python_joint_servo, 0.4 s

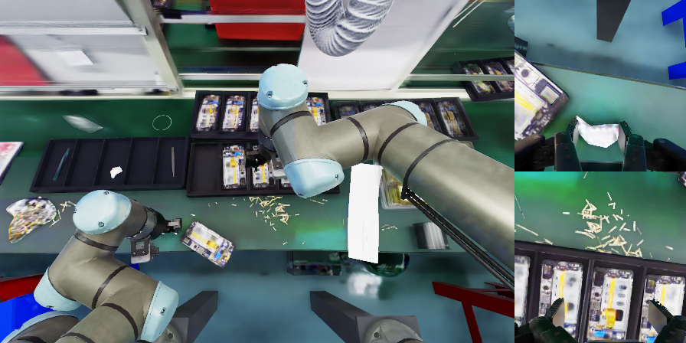R joints 109 -76 105 -119 -91 11, 469 -1 130, 0 0 -100, -16 99 0, 87. L joints 66 -96 151 -145 -91 -32, 308 311 14, 0 0 -100, -14 99 0, 46. Camera 235 43 699, 36 -1 -93, 0 -100 0
right.servo_j([1.910, -1.329, 1.834, -2.084, -1.585, 0.191])
right.gripper.move(0.087)
left.servo_j([1.151, -1.682, 2.639, -2.538, -1.580, -0.558])
left.gripper.move(0.046)

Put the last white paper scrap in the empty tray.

left.servo_j([1.151, -1.828, 2.578, -2.332, -1.580, -0.557])
left.gripper.move(0.006)
